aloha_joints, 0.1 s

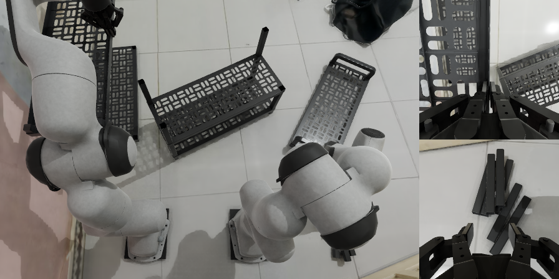R joints -70 -4 8 -150 -38 129 92, 100 -593 137, -50 -9 -86, -17 99 0, 50. L joints 3 5 3 -76 -1 81 -44, 561 279 531, -1 0 -100, 9 -100 0, 4. Camera -50 -39 1190, 35 0 -94, 1 -100 1
[0.056, 0.091, 0.054, -1.333, -0.009, 1.412, -0.765, 0.04, -1.213, -0.067, 0.134, -2.621, -0.658, 2.256, 1.612, 0.59]

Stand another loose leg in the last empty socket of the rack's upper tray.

[0.056, 0.091, 0.054, -1.333, -0.009, 1.412, -0.765, 0.00, -1.217, -0.054, 0.130, -2.620, -0.662, 2.268, 1.613, 0.59]
